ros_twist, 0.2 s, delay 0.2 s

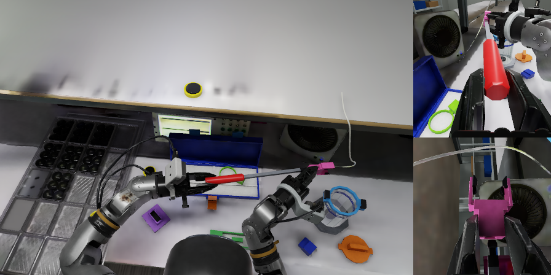R 351 -226 182, 74 -67 -3, 0 4 -100, 22. L 295 21 188, 25 -97 -4, -97 -25 0, 18. Camera -23 10 820, 57 5 -82, 10 -99 1

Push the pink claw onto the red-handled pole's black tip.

right_twist: {linear: {x: -0.008, y: 0.014, z: 0.001}, angular: {x: 0.00, y: 0.00, z: 0.00}}
right_gripper: {position: 0.000}
left_twist: {linear: {x: 0.000, y: 0.000, z: 0.000}, angular: {x: 0.00, y: 0.00, z: 0.00}}
left_gripper: {position: 0.000}
